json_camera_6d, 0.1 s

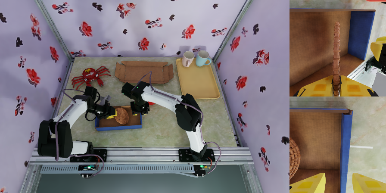R -30 98 943, -4 53 84, 99 -6 9, 31. L -174 106 928, 73 32 61, 68 -43 -59, 6. Camera 949, 1 -51 -86
{"right": {"position": [-0.030, 0.098, 0.943], "rotation": [-0.099, -0.843, 0.528, 0.994, -0.062, 0.087], "gripper": 0.031}, "left": {"position": [-0.174, 0.106, 0.928], "rotation": [-0.074, -0.841, 0.536, 0.684, -0.434, -0.587], "gripper": 0.006}}

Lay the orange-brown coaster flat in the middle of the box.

{"right": {"position": [-0.027, 0.087, 0.939], "rotation": [-0.081, -0.861, 0.503, 0.996, -0.049, 0.075], "gripper": 0.032}, "left": {"position": [-0.174, 0.102, 0.928], "rotation": [-0.079, -0.853, 0.515, 0.684, -0.422, -0.595], "gripper": 0.000}}
